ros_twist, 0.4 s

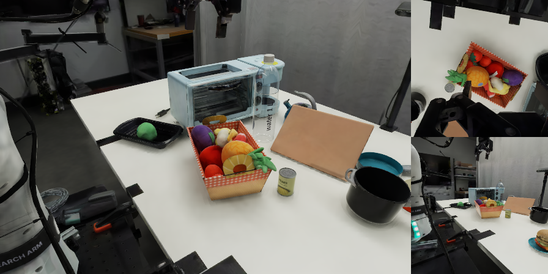R 413 27 405, -11 5 -99, -16 99 7, 88. Camera 104 -456 497, 46 74 -50, 84 -55 -4

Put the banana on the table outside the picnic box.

twist: {linear: {x: 0.095, y: 0.027, z: -0.117}, angular: {x: -0.05, y: -0.13, z: 0.56}}
gripper: {position: 0.088}
